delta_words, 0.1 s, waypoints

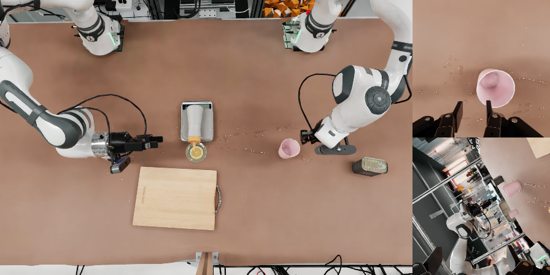R -173 816 258, 100 -1 3, 0 86 51, 85. L 373 909 286, -13 99 0, -99 -13 -2, 34. Camera 1063, -2 95 32, 100 2 0

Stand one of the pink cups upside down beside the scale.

R tipleft 1 L left 10 down 50 tipaway 0 open 1
